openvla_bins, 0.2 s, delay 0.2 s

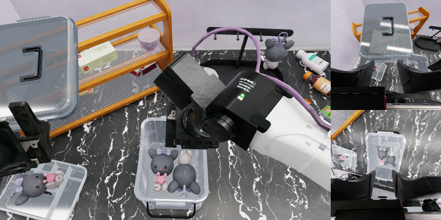R 40 64 548, -17 10 98, 99 6 16, 49. L -233 30 426, -10 -61 79, 99 -14 3, 69. Camera 705, -6 -56 -83

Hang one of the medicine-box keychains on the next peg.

125 132 130 126 127 128 133 126 127 128 129 128 127 80
